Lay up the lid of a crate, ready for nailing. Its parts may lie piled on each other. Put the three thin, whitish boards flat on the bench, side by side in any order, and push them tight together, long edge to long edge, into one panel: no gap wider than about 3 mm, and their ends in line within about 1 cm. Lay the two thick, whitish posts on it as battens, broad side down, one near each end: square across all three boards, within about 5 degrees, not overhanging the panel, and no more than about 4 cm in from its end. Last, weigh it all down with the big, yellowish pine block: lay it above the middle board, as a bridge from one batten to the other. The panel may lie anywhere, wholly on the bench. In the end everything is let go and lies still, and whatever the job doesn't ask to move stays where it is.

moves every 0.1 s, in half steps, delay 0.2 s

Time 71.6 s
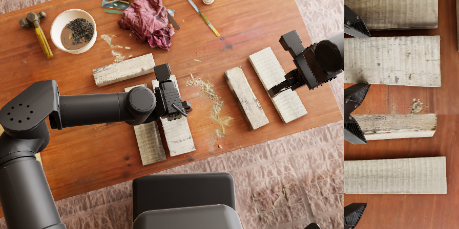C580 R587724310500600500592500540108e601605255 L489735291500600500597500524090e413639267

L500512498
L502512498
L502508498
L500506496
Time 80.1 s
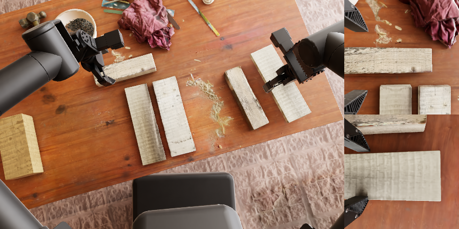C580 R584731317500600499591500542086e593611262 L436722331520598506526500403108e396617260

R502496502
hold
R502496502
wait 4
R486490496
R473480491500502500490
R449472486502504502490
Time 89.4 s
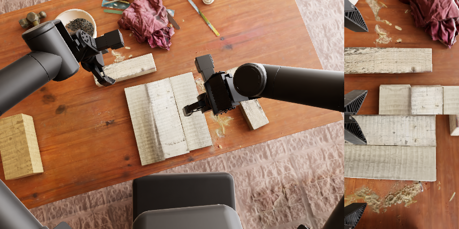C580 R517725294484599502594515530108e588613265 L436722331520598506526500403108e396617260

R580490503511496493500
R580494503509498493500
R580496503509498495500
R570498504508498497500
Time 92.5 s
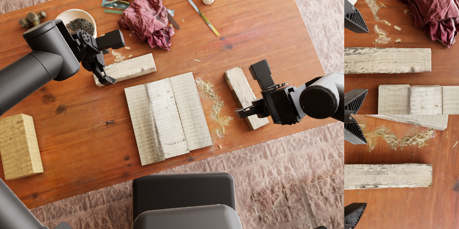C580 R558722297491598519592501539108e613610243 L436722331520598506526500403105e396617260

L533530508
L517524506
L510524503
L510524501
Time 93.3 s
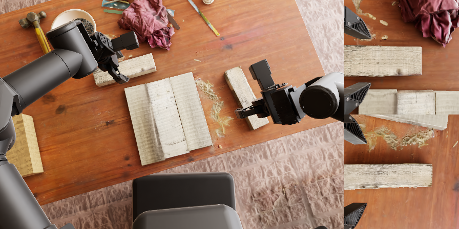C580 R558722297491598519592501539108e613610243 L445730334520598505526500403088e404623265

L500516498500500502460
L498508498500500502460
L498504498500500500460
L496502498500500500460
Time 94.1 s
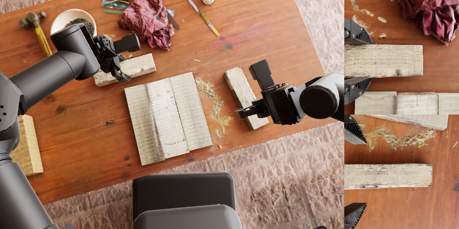C580 R558722297491598519592501539108e613610243 L445734334520598505526500403063e406624265

L500454502
L504444504
L504464504
L502484504
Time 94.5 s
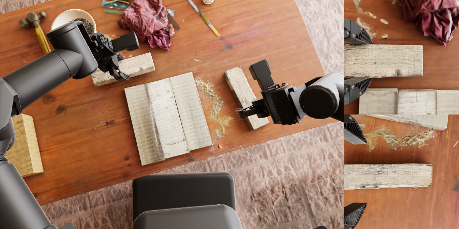C580 R558722297491598519592501539108e613610243 L445729333520598505526500403063e404622265

L502496500
L502496500
L502494502
L502494502
L502496502
hold
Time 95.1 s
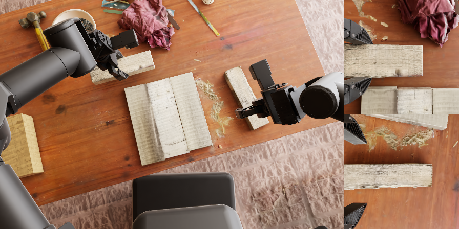C580 R558722297491598519592501539108e613610243 L445726334520598505526500403063e404620265

hold
L524492487
L545486473
L564486465
L564488465
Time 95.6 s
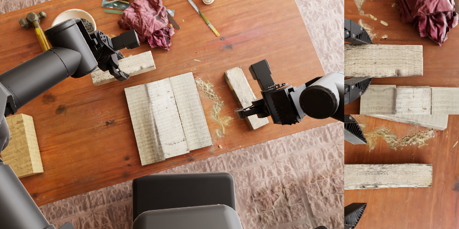C580 R558722297491598519592501539108e613610243 L447726332520598505527500404063e404619265

L567492462
L567492462
L567492462500504500490
L565492463
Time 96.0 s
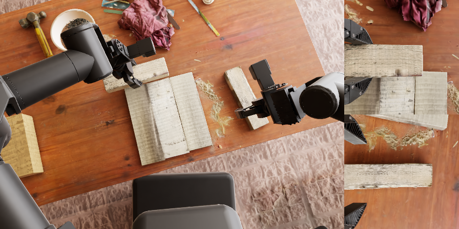C580 R558722297491598519592501539108e613610243 L459724324520598505527500404063e406617266

L556494468
L548496471
L543502473
L541506475
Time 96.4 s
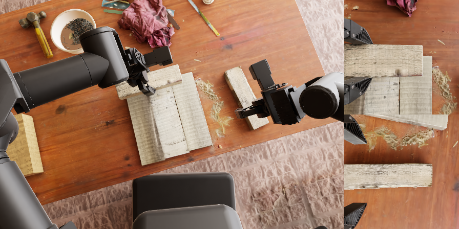C580 R558722297491598519592501539108e613610243 L471722317520598505526500403063e409616267

L528506483
L515516490
L509522495
L509526495
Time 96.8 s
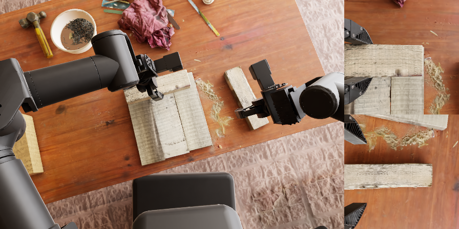C580 R558722297491598519592501539108e613610243 L477723314520598505525500403063e412617269

L504522496
L502518496
L502516498
L504514498
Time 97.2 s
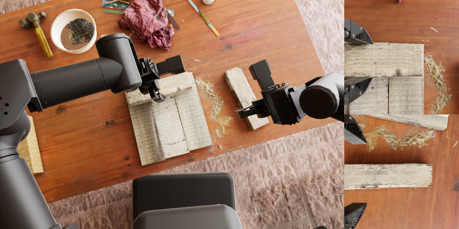C580 R558722297491598519592501539108e613610243 L479726313520598505525500403063e413619269

L502514498
L502514498
L502514498
L502508498
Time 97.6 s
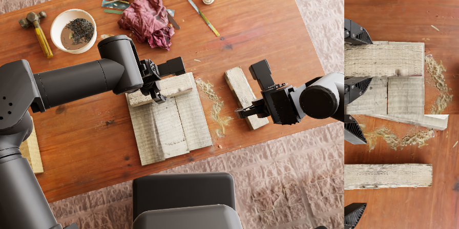C580 R558722297491598519592501539108e613610243 L479729312520598505525500403063e414621269

L500504500
Le496510498
Le496510498
L502504496
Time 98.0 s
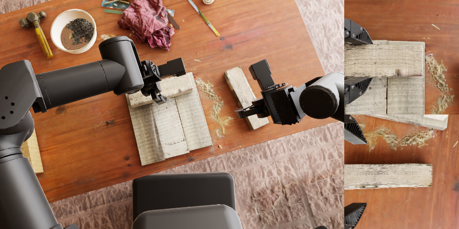C580 R558722297491598519592501539108e613610243 L479730312520598505525500403063e414621270

hold
hold
hold
hold
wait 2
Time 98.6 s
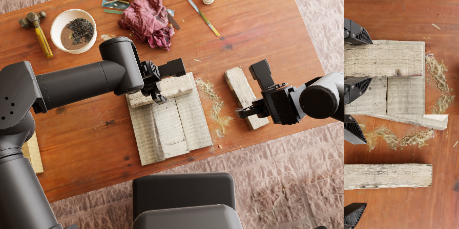C580 R558722297491598519592501539108e613610243 L479730312520598505525500403063e414622269

hold
L500500500500502500522
L500500500500502500522
L500500500500500500520
L500500500500500500509
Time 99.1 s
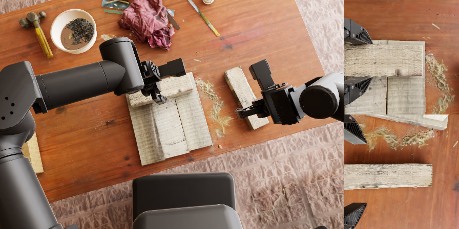C580 R558722297491598519592501539108e613610243 L479730312520598505525500403063e414623269

hold
hold
hold
hold
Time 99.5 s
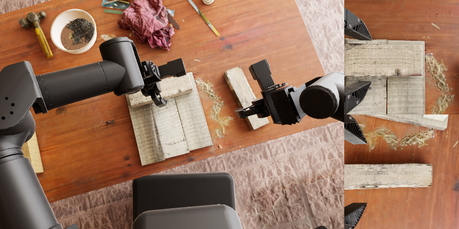C580 R558722297491598519592501539108e613610243 L479730312520598505525500403083e413622269

L500486500
L500472500
L492450497500496500525
L485436494500494500525
L463450490502486500520
L446472480502480500508
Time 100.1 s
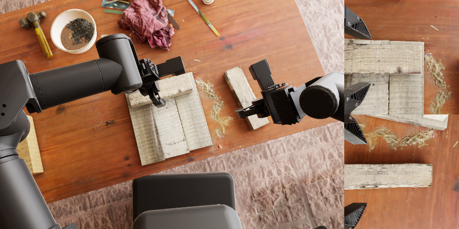C580 R558722297491598519592501539108e613610243 L478724311519598504526499403094e411619268

L435490470500478500500
L437494470500478498500
L435496470500476498500
L435498468500476500500
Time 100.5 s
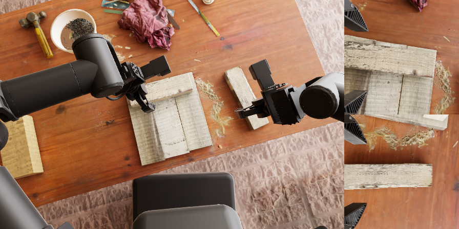C580 R558722297491598519592501539108e613610243 L467719307519598508539500408109e401617263

L435498468498476500500
L435498468498478500500
L435498470500476500500
L435498468500476500500
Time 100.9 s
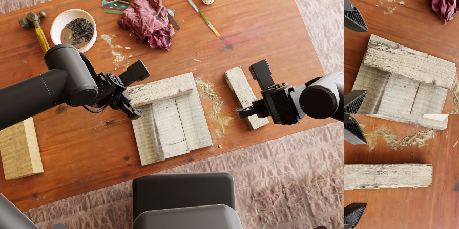C580 R558722297491598519592501539108e613610243 L454718301517598511555500416109e389618253

L433498470500476500500
L433498470500476500500
L435498470500478500500
L435498470500478500500
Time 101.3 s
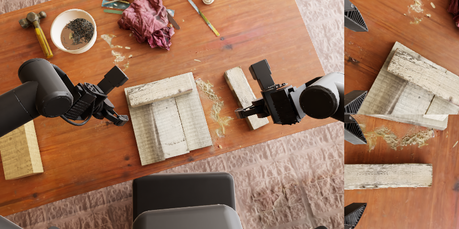C580 R558722297491598519592501539108e613610243 L440718295515598514568500427109e379619242

L435498468500476500500
L433498468498476500500
L433498468498476500500
L433496470500476500500
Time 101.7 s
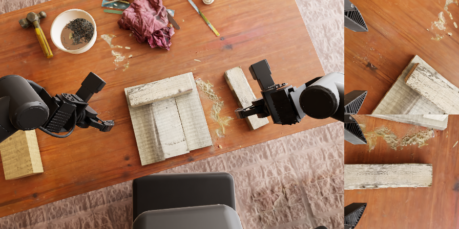C580 R558722297491598519592501539108e613610243 L427717289513598517579500439109e372620229

L433498468500476500500
L433498468500476500500
L435498468500476500500
L435498468500476500500
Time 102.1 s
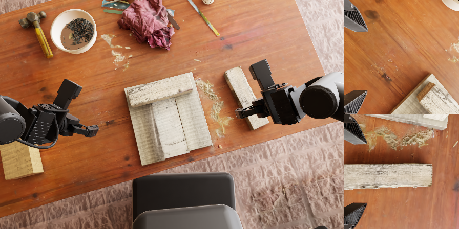C580 R558722297491598519592501539108e613610243 L413716283510598519589500454109e368622216

L435496470500476500500
L433496470500476500500
L431496472500476500500
L431496472500476500500
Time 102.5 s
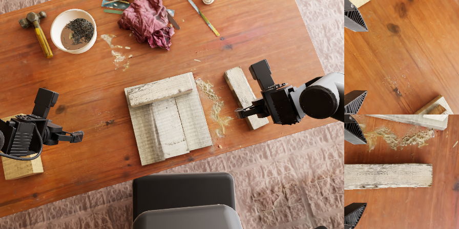C580 R558722297491598519592501539108e613610243 L400716277507598520595500469109e366623202

L433496474500476500500
L431496474500474500500
L431496472500474500500e508516451
L431496472502476500500e508514453
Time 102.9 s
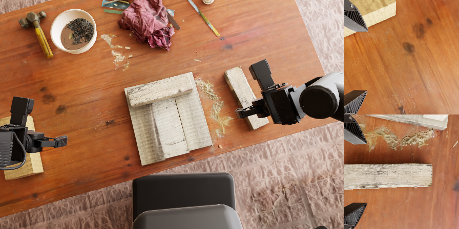C580 R558722297491598519592501539108e613610243 L387716271503598520599500486109e366625191

L433496472502476500500
L431496470500476500500
L441498473498478500500
L450498476500482500500
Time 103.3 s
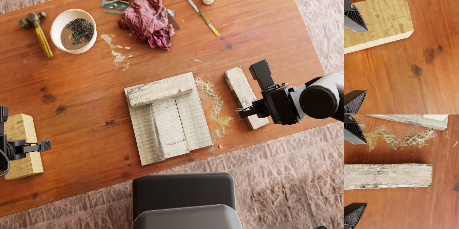C580 R558722297491598519592501539108e613610243 L373715265500598521600500503109e368627183

L454498478500484500500
L456498479500484500500
L471498487500490500500e501484492
L477498487498492500500e501482494
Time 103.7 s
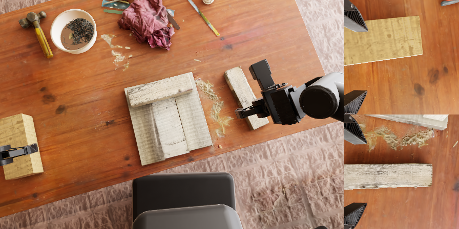C580 R558722297491598519592501539108e613610243 L363715261497598521599500515109e369627178

L475500487498492502500
L475500489500490502500
L479500489500492500500
L483498492
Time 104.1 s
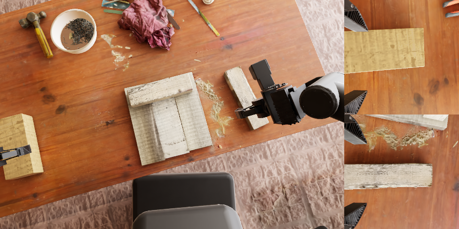C580 R558722297491598519592501539108e613610243 L359715259496598521598500521109e369626177

L487498492500496500500
L489498495
L487500494500494500500e500484500
L487500494e498482500
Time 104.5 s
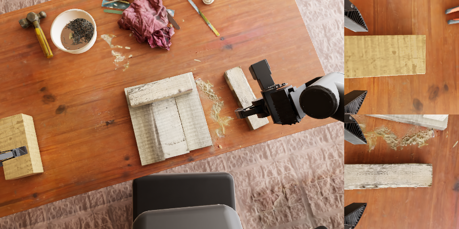C580 R558722297491598519592501539108e613610243 L356715257495598521597500524109e370625176

L489500491
L493500495
L496498498
hold
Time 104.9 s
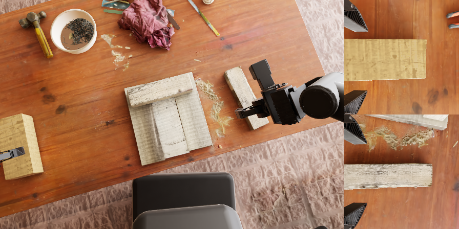C580 R558722297491598519592501539108e613610243 L354715257495598521596500526109e370624175

hold
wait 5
R497506510502500500477
R493510521502500500477
R486522533500498500481
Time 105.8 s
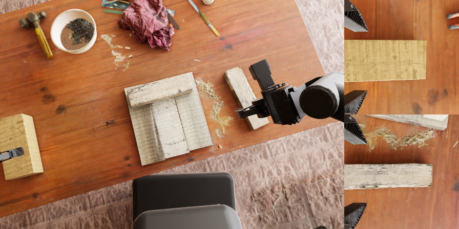C580 R558722297491598519592501539108e613610243 L354714256495598521596500527109e370623175

R481528544500498498491
R486528533
R490524517
R495524507
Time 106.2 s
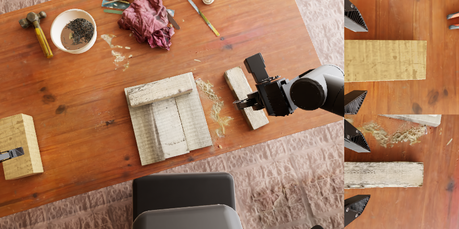C580 R556725303491598520592500540085e609611249 L354714256495598521596500527109e370623175

R495524505
R498526502
R498526500
R500526498
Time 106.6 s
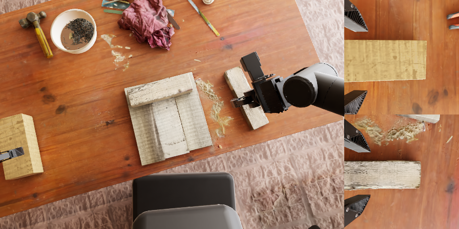C580 R554730306491598520592500540085e605613252 L354714256495598521596500527109e370623175

R500526498
R500516496500500500460
R500508496500500500460
R500504496498500500460
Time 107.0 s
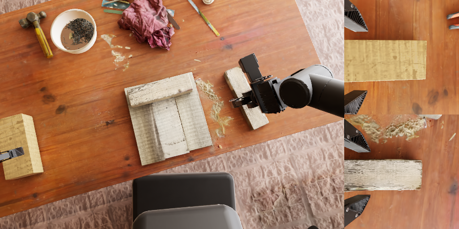C580 R554734307491598520592500540082e604615254 L354714256495598521596500527109e370623175

R502504496498500500460
R502504496498500500460
R502504496500500500460
R502488496
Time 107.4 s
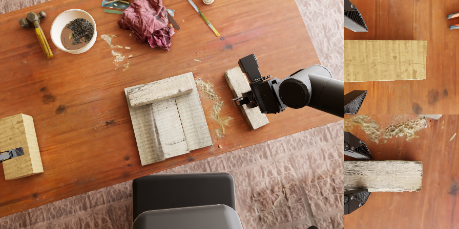C580 R554735307491598520592500540060e604615254 L354714256495598521596500527109e370623175

R502474496
R500456500
R500448504
R497464506
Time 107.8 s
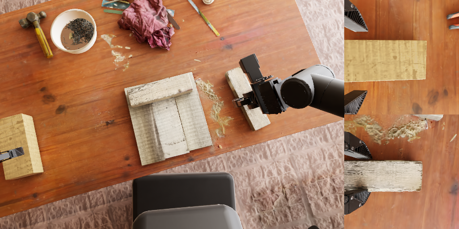C580 R554733306491598519592500540060e605614253 L354714256495598521596500527109e370623175

R497484506
R498496500
hold
R498498502
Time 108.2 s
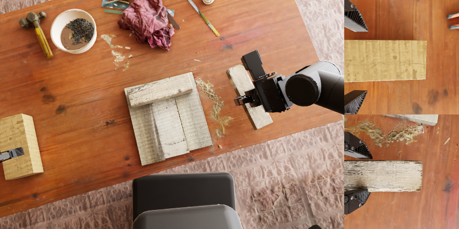C580 R554727306491598520592500540060e606611251 L354714256495598521596500527109e370623175

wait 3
R489494495500492500490
R479490487500486500490
R458482477500476500490
R445476469500468500490
R437474466500464502490
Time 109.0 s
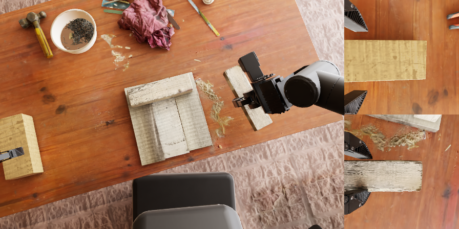C580 R553726305490598519590500544060e606611251 L354714256495598521596500527109e370623175

R441474467500466500490
R442474465500466500490
R440472465500464500490
R440478465500464500490
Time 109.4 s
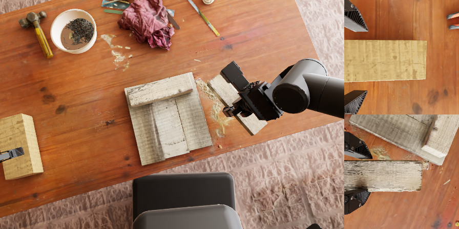C580 R540721297486598516576500566060e603607254 L354714256495598521596500527109e370623175

R438482464500464500490
R438492462500462500490
R438498462500462500490
R438504461500462500490
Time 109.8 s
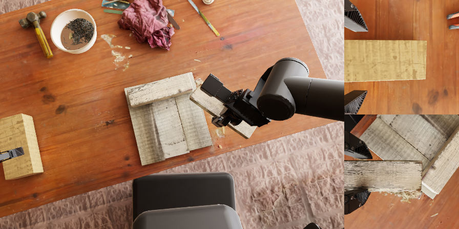C580 R528717290482598512557501582060e597604257 L354714256495598521596500527109e370623175

R438510459500462500490
R439512457498464500490
R439514457498464500490
R438514459498462500490
